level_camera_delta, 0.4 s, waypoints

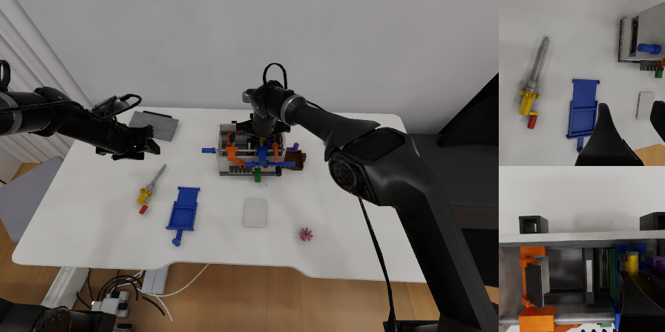R 36 562 465, -1 96 30, 100 1 0, 9. L -246 478 353, 37 89 27, 92 -39 4, 42. Camera 684, 0 84 54, 100 0 0

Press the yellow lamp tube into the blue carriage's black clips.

R501503500497500499491 L500500500500500500499
